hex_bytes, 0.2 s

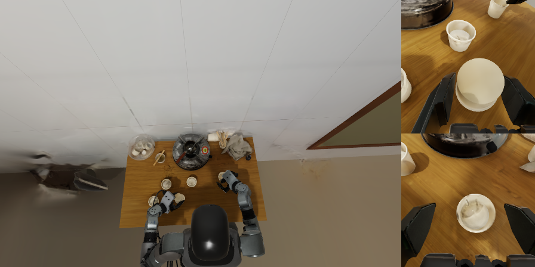R 118 1098 239, -51 67 54, 73 0 69, 81. L -120 1102 132, 68 53 51, 68 -19 -71, 51. Camera 1166, -1 91 42, 100 1 0

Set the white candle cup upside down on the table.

7EC8198138097C380600F78E7E38308897DA8B1AA8
